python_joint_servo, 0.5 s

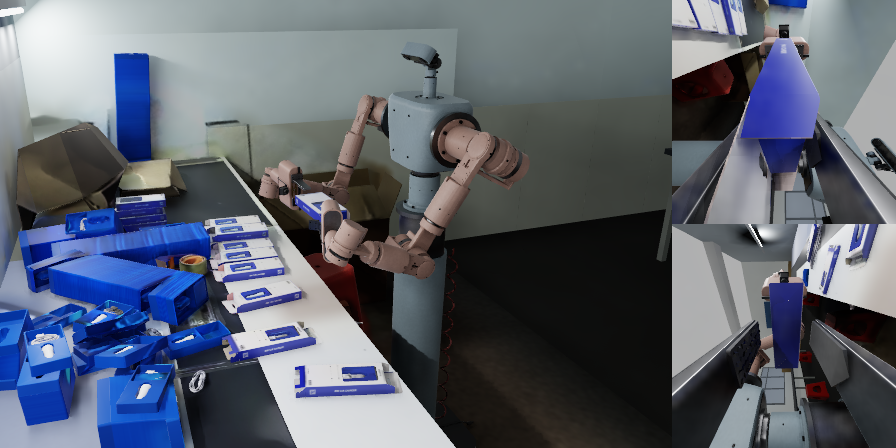R joints -72 88 97 -88 92 102 17, 394 -53 284, -8 100 0, -1 0 -100, 47. L joints -118 -97 80 -88 -90 113 -27, 384 130 282, -27 -96 0, 0 0 100, 29. Camera 944 1739 874, -32 -88 -34, -94 34 0
right.servo_j([-1.259, 1.544, 1.694, -1.544, 1.612, 1.773, 0.297])
right.gripper.move(0.047)
left.servo_j([-2.061, -1.692, 1.403, -1.543, -1.565, 1.977, -0.477])
left.gripper.move(0.029)

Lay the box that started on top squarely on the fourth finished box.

right.servo_j([-1.268, 1.564, 1.679, -1.550, 1.593, 1.754, 0.287])
right.gripper.move(0.046)
left.servo_j([-2.059, -1.698, 1.402, -1.546, -1.561, 1.969, -0.478])
left.gripper.move(0.025)
